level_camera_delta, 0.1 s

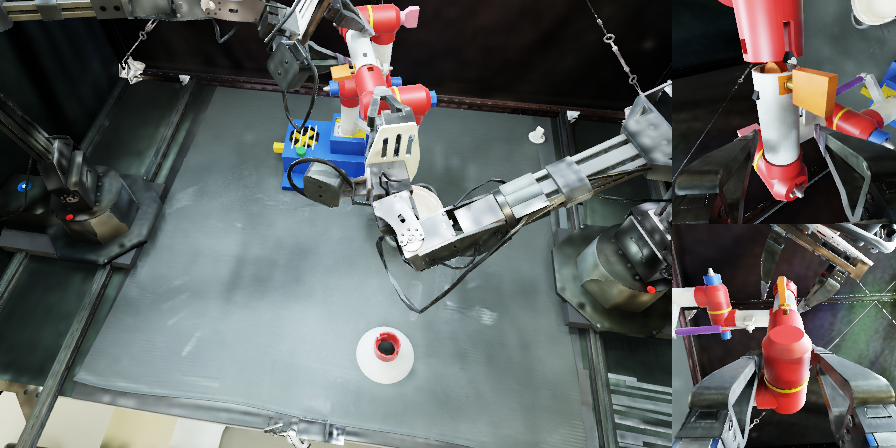R 52 449 475, -17 -3 98, 3 -100 -3, 42. L 23 448 603, 84 51 15, -52 86 -4, 52. Camera 777, -1 84 54, 100 2 0

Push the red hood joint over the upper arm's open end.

R500500500500500500458 L500494500501500498501
